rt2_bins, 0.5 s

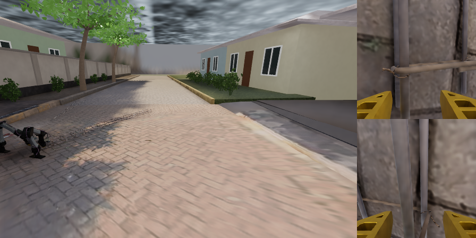R 187 -180 56, 15 30 -94, -26 -91 -33, 43. L 160 -42 67, 31 -42 -86, -25 -90 35, 42. Camera -1555 -2605 1122, 93 22 -28, 23 -97 0

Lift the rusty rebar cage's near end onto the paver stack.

0 127 128 127 127 130 128 158 128 128 126 129 129 128 157
